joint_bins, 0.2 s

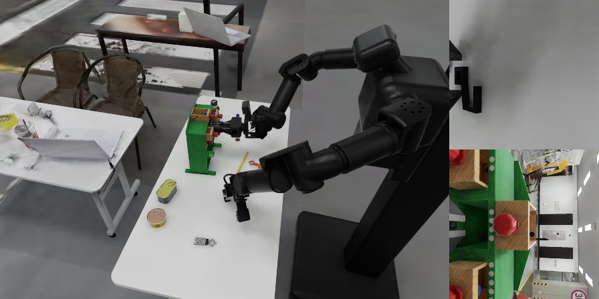R joints -72 -19 123 -76 -84 -40 -57, 621 -36 206, 99 12 -9, 12 -99 0, 9. L joints -82 37 -133 -78 -102 -5 12, 498 157 20, 28 -50 -82, 88 48 0, 32. Camera 330 950 1042, 17 -70 -69, -97 -24 0

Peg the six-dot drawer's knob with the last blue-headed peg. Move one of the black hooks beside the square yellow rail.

128 128 128 128 128 128 127 58 128 128 128 128 128 128 128 77
